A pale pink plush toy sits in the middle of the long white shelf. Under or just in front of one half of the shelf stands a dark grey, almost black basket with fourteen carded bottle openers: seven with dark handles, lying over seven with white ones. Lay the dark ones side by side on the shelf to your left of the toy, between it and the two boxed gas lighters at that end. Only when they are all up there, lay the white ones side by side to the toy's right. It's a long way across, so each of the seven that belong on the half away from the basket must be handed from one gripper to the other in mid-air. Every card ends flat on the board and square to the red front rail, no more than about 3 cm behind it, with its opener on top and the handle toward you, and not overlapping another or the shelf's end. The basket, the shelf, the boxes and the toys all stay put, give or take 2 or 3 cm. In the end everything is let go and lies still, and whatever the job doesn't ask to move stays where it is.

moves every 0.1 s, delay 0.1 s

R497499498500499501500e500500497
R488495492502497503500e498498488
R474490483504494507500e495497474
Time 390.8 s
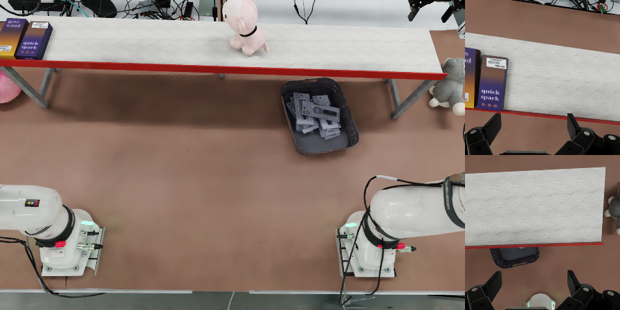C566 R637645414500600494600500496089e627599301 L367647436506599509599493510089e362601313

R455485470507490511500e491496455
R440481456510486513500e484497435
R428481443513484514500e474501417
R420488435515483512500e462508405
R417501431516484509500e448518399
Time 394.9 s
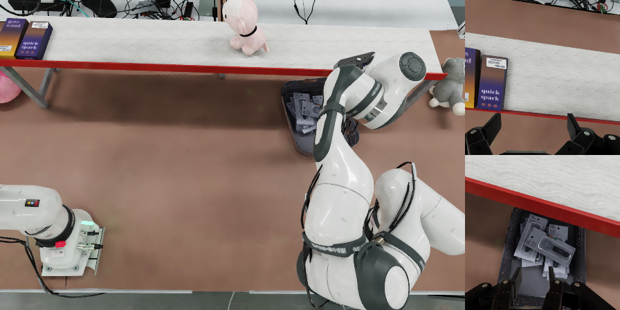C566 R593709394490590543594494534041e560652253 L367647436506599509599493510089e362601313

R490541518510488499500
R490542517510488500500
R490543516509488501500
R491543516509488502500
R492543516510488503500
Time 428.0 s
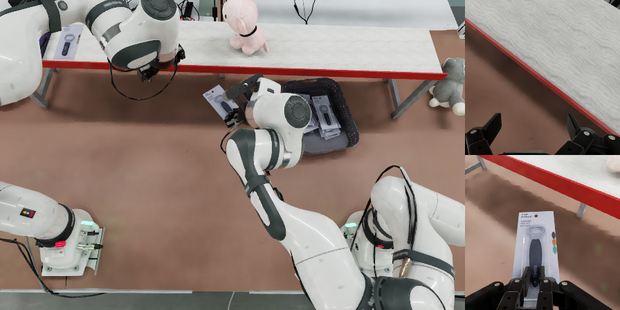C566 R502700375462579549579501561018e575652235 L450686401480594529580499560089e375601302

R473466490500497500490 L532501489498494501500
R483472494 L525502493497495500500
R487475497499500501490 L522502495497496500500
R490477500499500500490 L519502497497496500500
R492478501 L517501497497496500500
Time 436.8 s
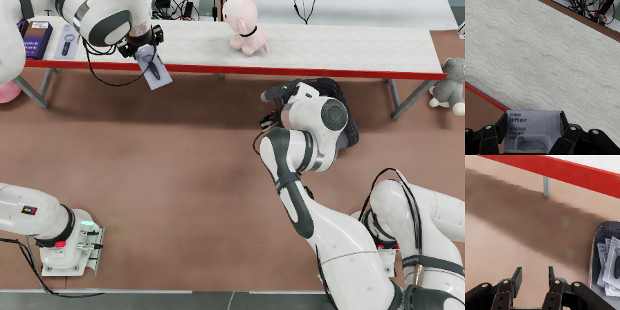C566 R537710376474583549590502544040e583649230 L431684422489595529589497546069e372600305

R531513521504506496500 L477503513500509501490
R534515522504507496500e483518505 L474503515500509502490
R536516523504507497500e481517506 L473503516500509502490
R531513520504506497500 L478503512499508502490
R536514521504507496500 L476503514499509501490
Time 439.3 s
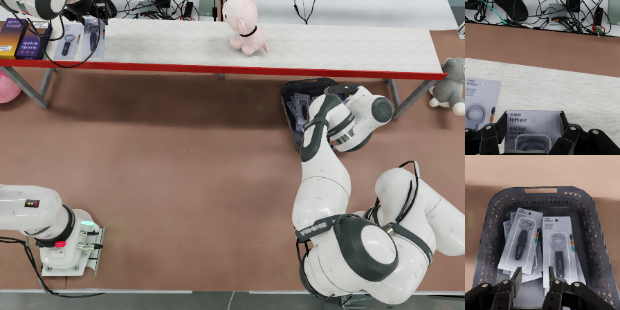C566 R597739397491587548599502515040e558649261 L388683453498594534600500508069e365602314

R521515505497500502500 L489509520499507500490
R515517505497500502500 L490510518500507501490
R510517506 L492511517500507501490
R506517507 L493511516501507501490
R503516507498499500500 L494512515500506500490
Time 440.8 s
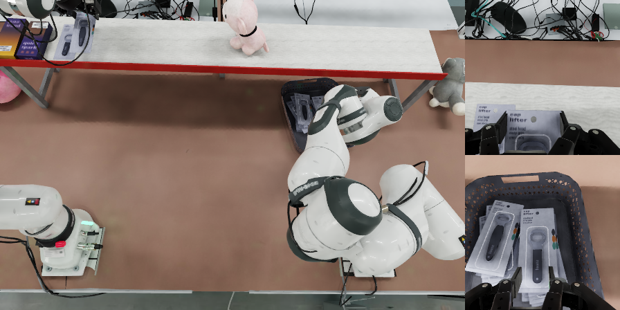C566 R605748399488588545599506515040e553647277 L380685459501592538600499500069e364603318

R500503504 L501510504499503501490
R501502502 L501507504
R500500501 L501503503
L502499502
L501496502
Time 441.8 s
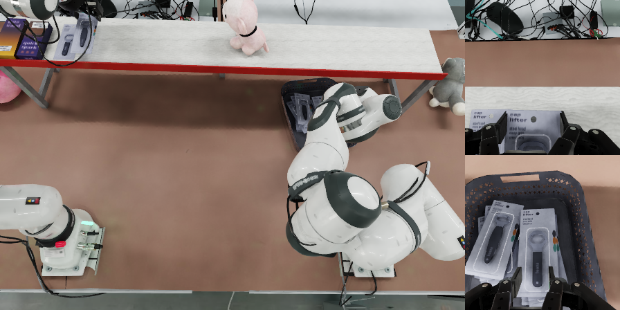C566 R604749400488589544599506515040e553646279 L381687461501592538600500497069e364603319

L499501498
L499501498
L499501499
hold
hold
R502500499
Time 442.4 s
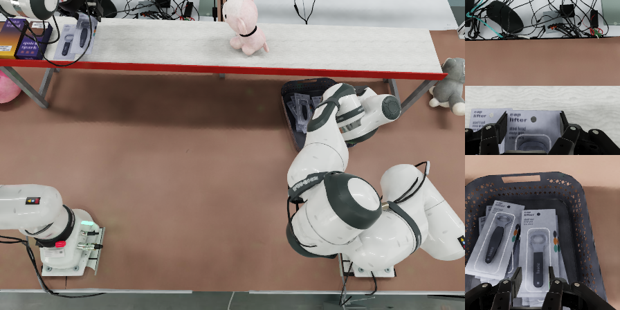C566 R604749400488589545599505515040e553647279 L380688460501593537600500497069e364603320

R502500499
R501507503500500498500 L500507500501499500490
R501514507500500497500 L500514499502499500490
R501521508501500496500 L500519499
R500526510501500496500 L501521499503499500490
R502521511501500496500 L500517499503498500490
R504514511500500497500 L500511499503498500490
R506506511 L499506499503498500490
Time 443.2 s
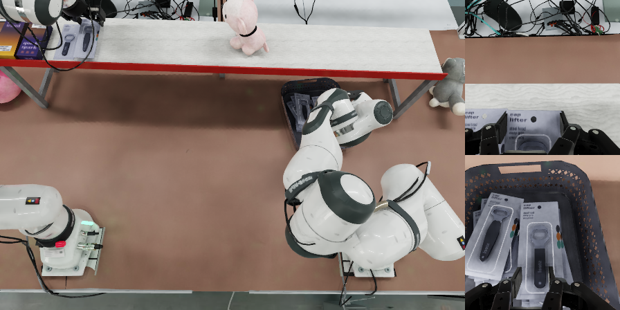C566 R603755400490589545599504515040e552648280 L381693460502593537600499497069e364604321

R506503511 L499503499503498501490
R505503509 L499502499503498501490
R504503509 L499503499503498501490
R503503508501499498460 L500503499
R503503506501499498460 L500504498
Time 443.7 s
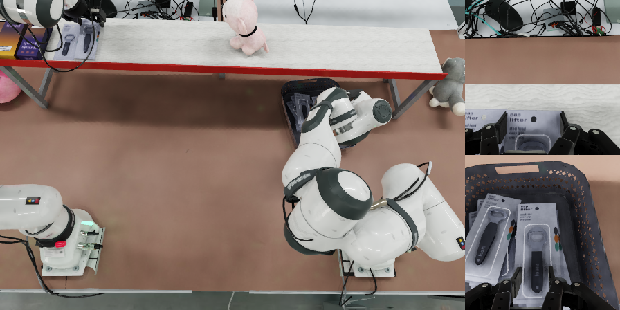C566 R604755402491589545599503515039e552649282 L381694461501592539600500498069e364604321

R502503503500499499461 L500502497
R500504499499499500477e499501502 L501501497
R499504497499500500483 L501500497
R499504496499500501483 L501500497
R499497492501501501483 L501500497500500500514
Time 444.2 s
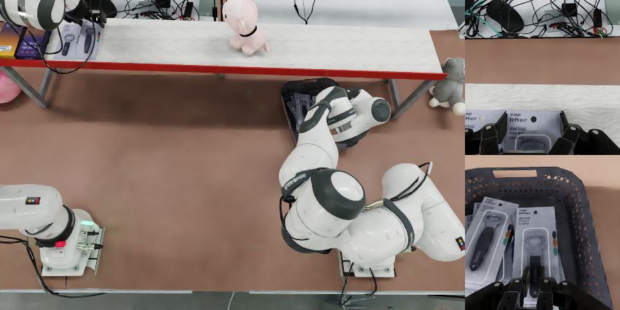C566 R605755404492588546599501515018e551652281 L380694461500592540600500499069e364604321

R500489488504502500490 L501500497500500500511
R491478483505501500490 L501500497500500500511
R482468479506500500490 L501500497500500500508
R481467480506499501490 L500498497
R473466480504499502490 L500490498
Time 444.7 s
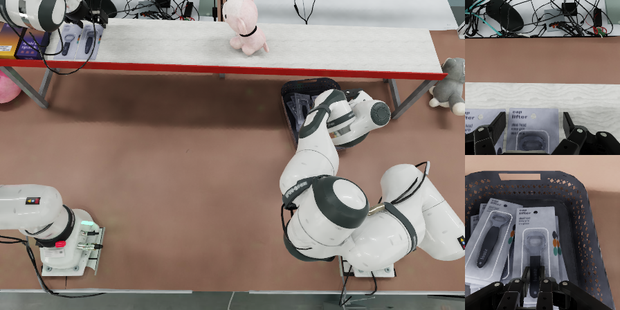C566 R601751402492586550599499517018e552651275 L381695461500592539600500499079e364604321

R469468479501498502490 L499482498
R478476483 L499483498
R476477484498499501490 L509482490498498500500
R475478483497498501490e528466476 L518483483497495500500
R471476482497497501490e530464476 L528486476496493500500
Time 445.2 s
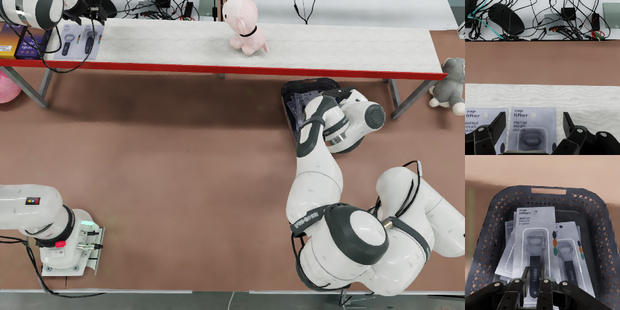C566 R590743398489585552597499523018e558649261 L382690459500591541600500501079e365603318

R465474481497496502490 L534489472495492500500
R461474481496496503490 L535493469495492500500
R461475481496496502490 L534497468495491500500
R461475483497496502490 L532498468495491500500
R462475484497496502490 L531499468495491501500
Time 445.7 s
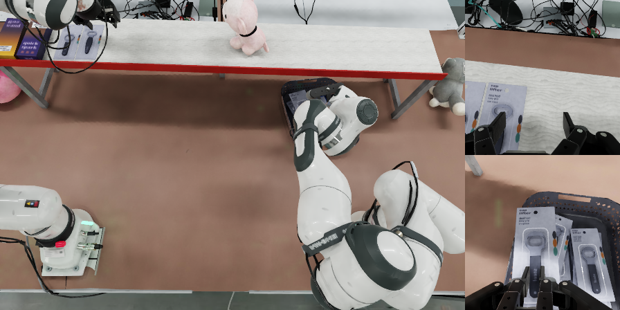C566 R574734393484586549595499532018e565645251 L398687449496593536599499513079e367601313

R463475485497497501490 L531499469496491501510
R463475485497497501490 L532498469496491501510
R462474485497496502490 L532498469496491500509
R462474484497496502490 L531498469496491500500
R463474484496496502490 L531497469496491500500
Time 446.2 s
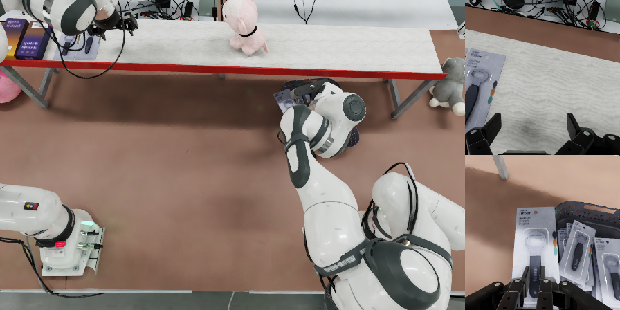C566 R560727390481586547592499539018e570643245 L411687439493594533597499523089e369601309

R463474484496496501490 L531497470496491501500
R464474484496496501490 L531497470496491501500
R464473485497496501490 L532497471496491500500
R465472485497496501490 L532496472496490500500
R465471486497497501490 L533495473496490500500
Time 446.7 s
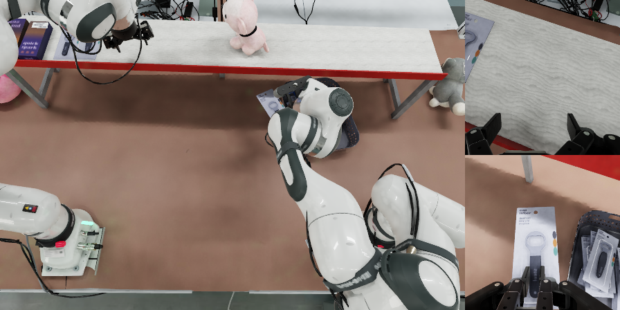C566 R544720384477587543588500548018e575642241 L426688426490595528593499536089e371601307

R466470486498497500490 L534494474495491500500
R466470486498497500490 L535493475495491500500
R466469487499497500490 L536494476496491499500
R467468487499497500490 L537495477496491499500
R468467488499497500490 L538497477495491499500
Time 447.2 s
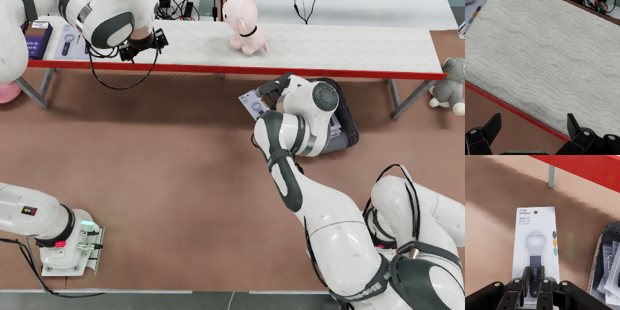C566 R530713380474588539584501554018e576641240 L437687416488596525589499546089e373601305

R469466488499497500490 L539498477494491499500
R469465490500498500490 L541499478494491498500
R469464491500498500490e504497499 L543500479494491498500
R468463491501498500490 L541501481494492498500
R468461492501498499490 L538502483494493498500
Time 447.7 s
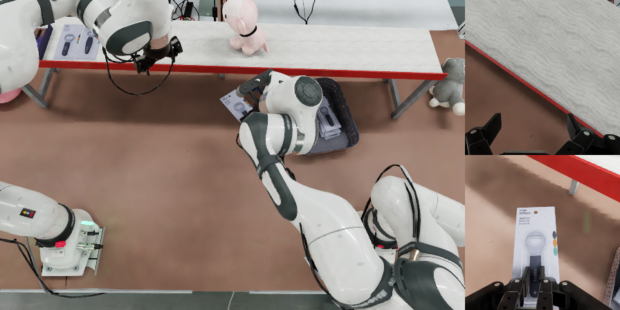C566 R515705374470588536579502561018e577641240 L449686406487597522583498556089e375601306

R469460494502499499490 L534501486494494498500
R469459496502499499490 L531501487494494498500
R471460499502500500490 L529500488494495498500
R475463502502500500490 L527500489494495498500
R481465504 L525500490494496498500
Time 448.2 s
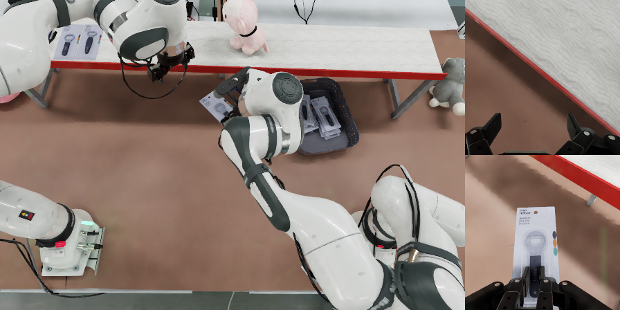C566 R499696369468588535574501567018e576641240 L459687399487597520578498563089e377602308

R490470506501502500490 L520500493494497499500
R493473507 L520500493494497499500
R496474507501502500490 L520500493494497499500
R496475508 L520500493494498499500
R497475508501503500490 L519500494494498499500
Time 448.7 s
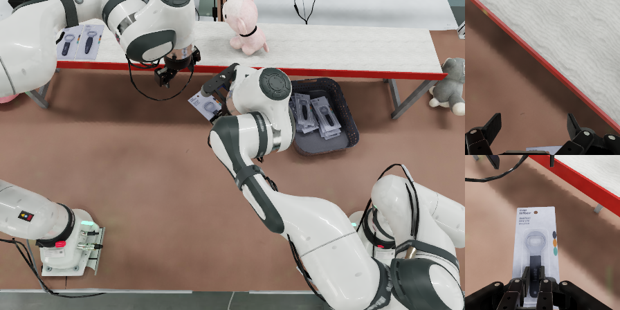C566 R494693368468588534573500569018e575641241 L463687396487597518576498565089e379602310

R498476508501503501490 L518500494494498499500
R498476508501503501490 L517500495495498499500
R499477508501503501490 L517500495495498499500
R499477508501503501490 L516500495495498499500
R502479508501504501490 L513500497495499499500
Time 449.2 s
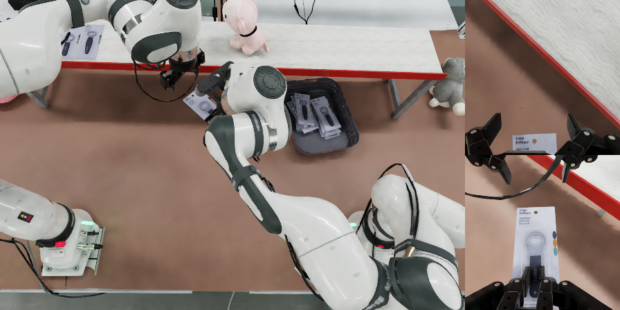C566 R491691367467588534571500570018e574641242 L466687394487598517574498567089e380603311

R504480509501504501490 L511500498495500499500
R506481510501505501490 L509500500495500499500
R506482510501505501490 L509500500495500499500
R506482510501505500490 L509500500495500499500
R507482510501504500490 L509500500495500499500
R505482509500503501490 L509500500495500499500
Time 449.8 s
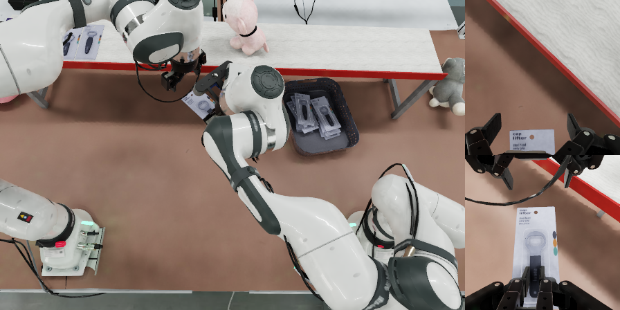C566 R491689368469588536573498568018e574641243 L467687394487598516573499568089e380603312

R503486506 L508500500496500499500
R502492502 L506499499497500499500
R500498499 L503499499
R499501497 L500498498
R499502497 L498498498
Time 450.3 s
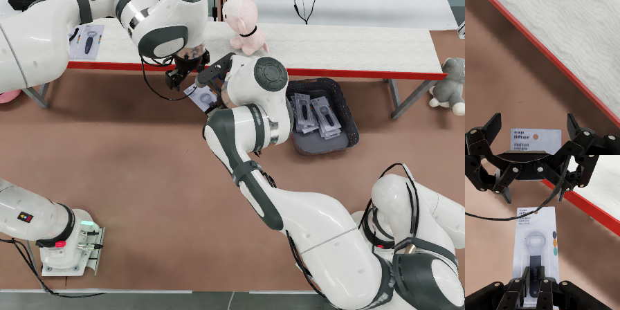C566 R492685370468588536574499567018e574639244 L470687394488599512573500568089e382604315

R499502497 L497498498
R499502497 L497499499
R499502497 L497499499
R499502497 L497499499
R500502498 L497499499
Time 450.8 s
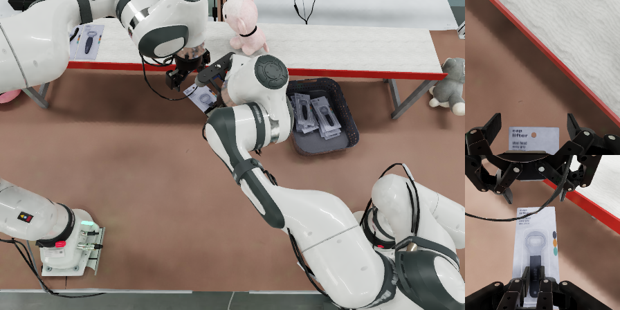C566 R491686369468588535574500568018e575638244 L470687394488599512573500568089e382604315

L497499499
L497499499
L497499499
R502500501 L497499499
R502500501 L497500499
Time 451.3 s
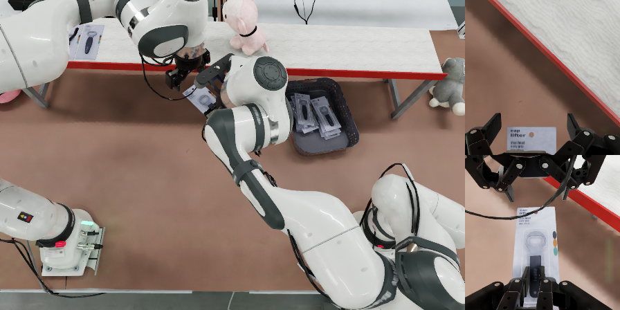C566 R491686369468588535573500568018e575638244 L470687394488599512573500568089e382604315

R502500501 L497501499
L497501500
L498501500
hold
hold
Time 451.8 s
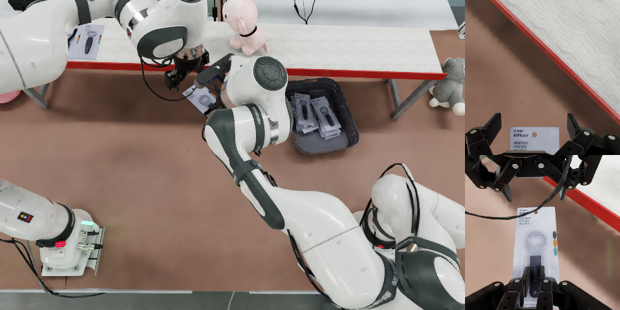C566 R491686369468588535574500568018e575638244 L469687393488598513573501568089e381604314

L500500502
L501500502
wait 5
L505507498
L508513495501500498500
L512517490
L515517484501500498500
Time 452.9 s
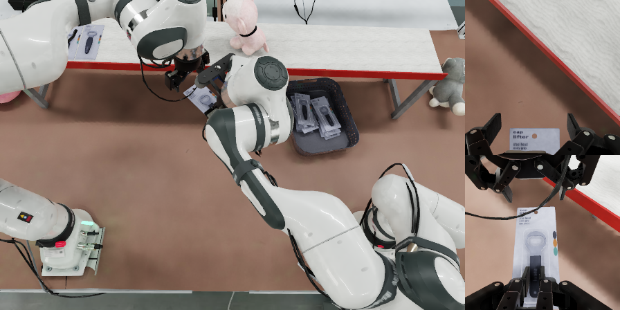C566 R492686369468588535574500568018e575638244 L470689393489599513574499567089e381604314

L513512485
L511507487
L508503491
L506501493
L505501494
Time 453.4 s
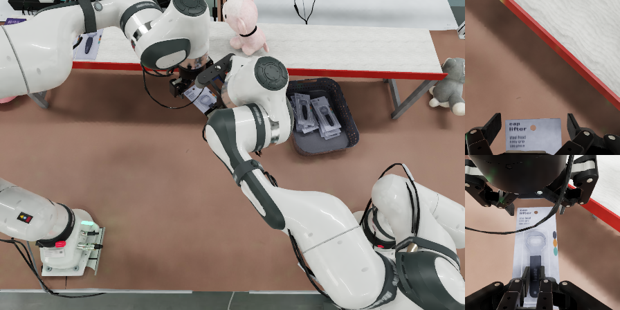C566 R492686369468588535574500568018e575638244 L473691390491599513575498566089e382604313

L504501495
L504501495
L504501496
L503501496
L502501498
hold
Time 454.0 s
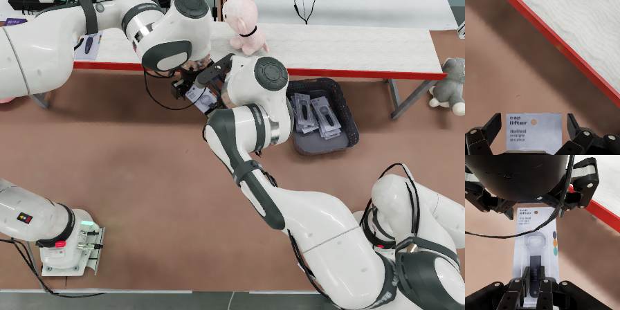C566 R492686369468588535574500568018e575638244 L474692388491599513574498568089e382604313

hold
L499500502500500500460
L499499502500500500460
L499500502500500500460
L499500502500500500460
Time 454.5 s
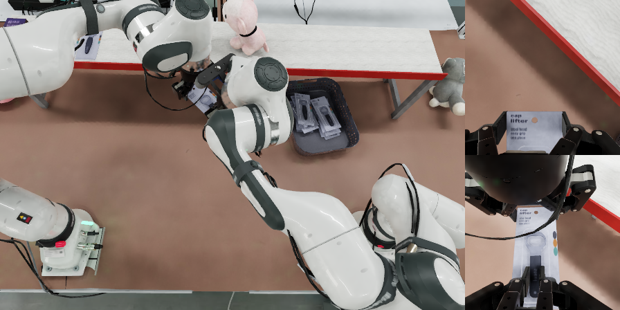C566 R492686369468588536574500568018e575639244 L474692388491599513573498568069e382604313

R499500500500500500523 L498499502500500501460
R499500500500500500523 L498498502500500501460
R499500500500500500523 L498498502500500501460
R499500500500500500514 L498498502
R504497496 L494498506
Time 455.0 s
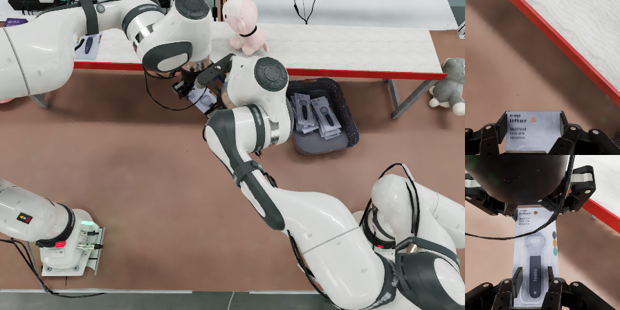C566 R492686369468588536574499568040e575639243 L474692388491599513573498568069e382604313

R509494491501500501500 L490498511
R520494486501501501500 L483497518
R530496481501503501500 L478497524
R538507488501506500500 L474494527500505500490
R542517496500509500500 L471491528501507500490
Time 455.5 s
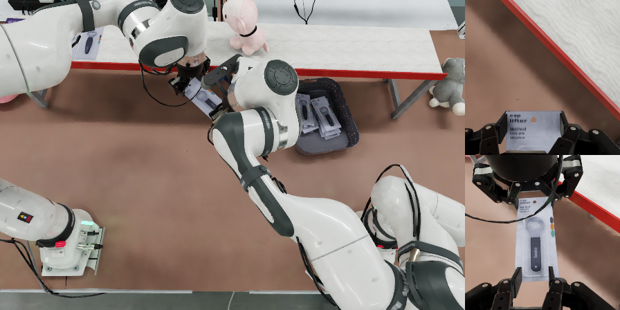C566 R499684365467587537575500566040e579640239 L468691395490599513573498569069e380604314

R543526507500512500500 L471488526501510500490
R541530514500514501500 L471487524501511499490
R538531516501514502500 L472488522501512499490
R535532516501514503500 L472489521500512499490
R532533514501514504500 L473492520500511498490
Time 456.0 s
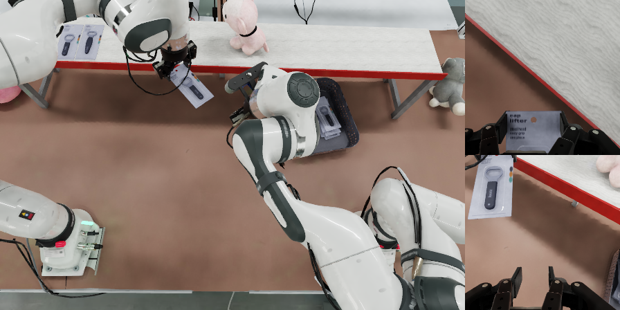C566 R515693371473586543584499555040e581643234 L457687407490598516580498560069e378603313

R532534513500514504500 L474494520499511498490
R531533513500513504500 L474496521499512498490
R531533513500513504500 L474497521499512499490
R531532514501513504500 L475498522499512499490
R531533514501513504500 L475498522498511499490
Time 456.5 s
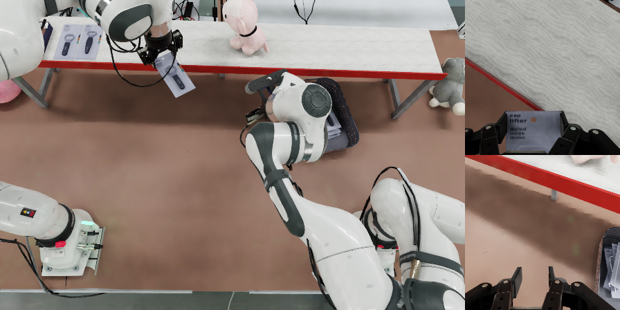C566 R526702376476585547590501544040e581646233 L447686416491598518586498551069e376602313

R532533515501513503500 L476498522498511498490
R532533515500513503500 L476499523498512498490
R532532517500513503500 L477499524499512498490
R532532518500512504500 L478499524499512498490
R532532518500512504500 L479499525499512498490
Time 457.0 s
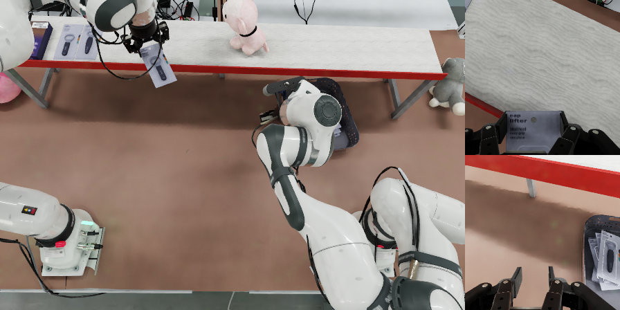C566 R541713383481583552596504529040e578649233 L434685426492598519592500539069e373603314

R533533518500511503500e481514509 L480500525498512498490
R533533517500510503500e480513511 L480501527498512498490
R532532518500509502500 L481501528498512498490
R533532518500509502500 L482501531498512498490
R532532518500508502500 L484502532498512498490
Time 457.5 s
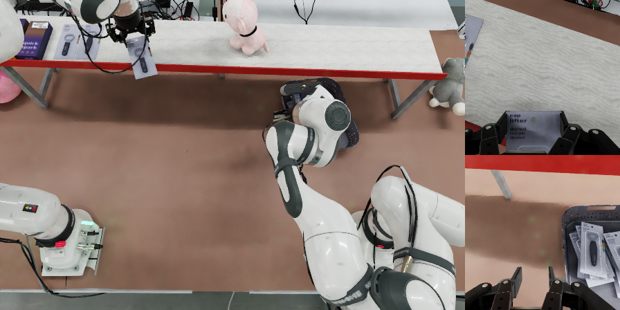C566 R553722388485582554598507517040e573651237 L423685434493598519596501529069e372603316

R532532518499508502500 L485502534498512497490
R532532517499507502500 L485503535498512497490
R532531517498507503500 L484503536498512497490
R532532517498506503500 L484503536498511497490
R531532517497506504500 L484503536499511497490
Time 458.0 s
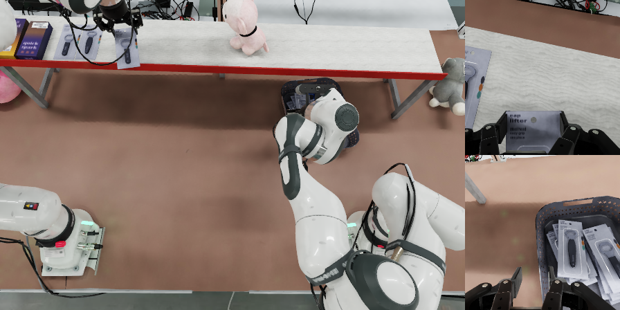C566 R569731396489582556599510505040e565654245 L412685444495598520599502517069e370604321

R530533517496506504500 L484504536499512497490
R518526511496503504500 L492504528499509497490
R513526509496502504500 L493504526499509497490
R506526508495501505500 L495504524500509497490
R503527508495500505500 L495504523500509497490
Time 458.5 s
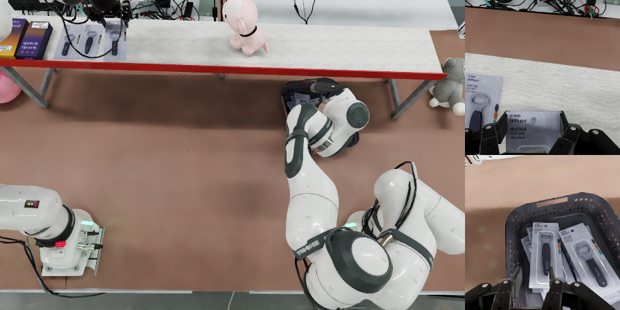C566 R581738401492583556599511498040e558655254 L405685452496598521600502508069e368606325

R498523506496499505500 L498504520500507497490
R494523507496499504500 L499506518500506497490
R491522507497499504500 L500506517501506497490
R488523506497498504500 L501507516501506497490
R488522505497498504500 L500507514501506497490
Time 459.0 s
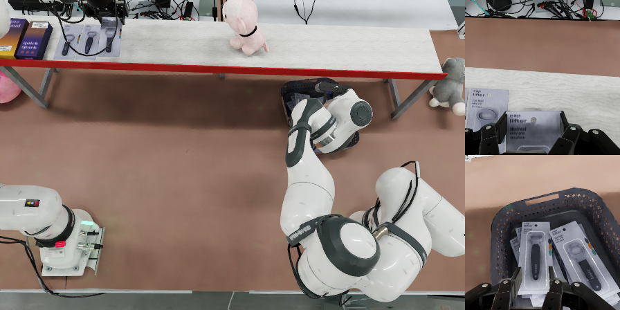C566 R584742403492583555599512496040e555656260 L401686456497597523600502503069e368606326

R489521505497498504500 L500507512501505497490
R489520506497498504500 L500508511501505497490
R489519506497498504500 L500508510500505498490
R489518506497498504500 L500509509500505498490
R488516504497498503500 L502508507500504498490
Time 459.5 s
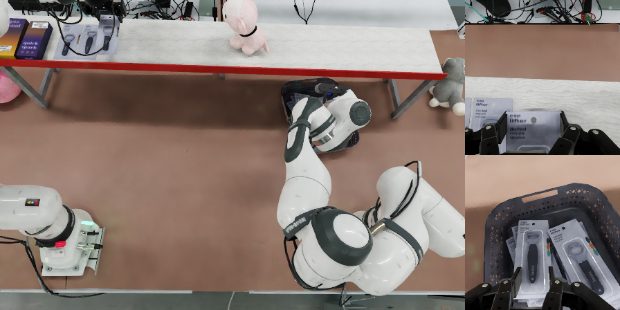C566 R585746405492584554599513495040e553657263 L399687458498597525600502501069e367607327

R487514503498498503500 L504507506500503497490
R486512502498497503500 L505507505500503497490
R486511501498497503500 L505506504499503497490
R487510501498497503500 L505506504499503498490
R487510501498498503500 L504505504499502498490
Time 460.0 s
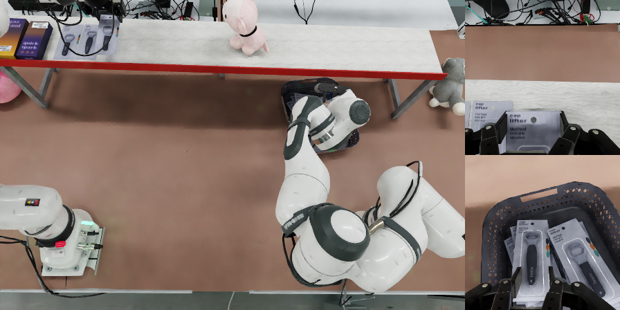C566 R585747405491584553599513496040e553657265 L399687459499597525600501499069e367607328

R489509501499498503500 L503504504
R493506502 L503502503
R497503501 L501499503
L501497502
L501497502
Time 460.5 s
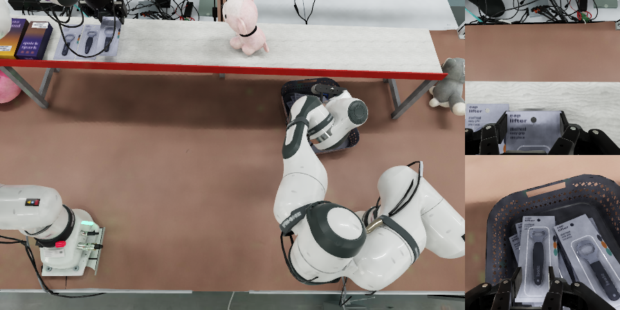C566 R582749405488585552599515497040e552658266 L400689460501597525600500498069e367607329

L501498501
hold
hold
hold
hold
hold
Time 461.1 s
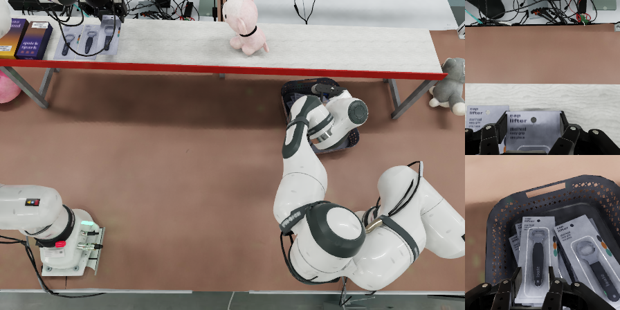C566 R582749406488585552599516497040e552658266 L400689460501597525600499498069e367607329

hold
hold
R500505503 L499506498
R499511508502501501500 L499513498
R500519509 L498517498
R502525510 L498519498
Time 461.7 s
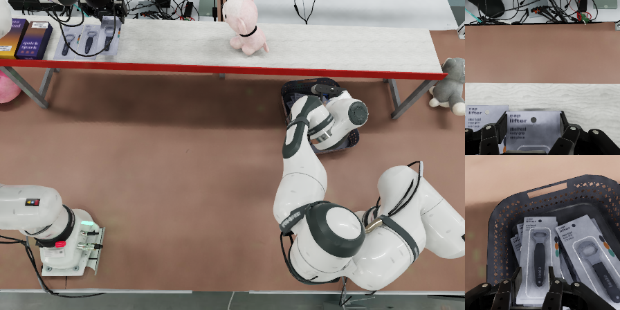C566 R581751406486584553598518498040e552659267 L400690460501597524600500498069e367608330

R504520510 L498515498
R505513509 L498510499
R503506508 L498506499
R502503506 L498504499
R501503504 L497503499
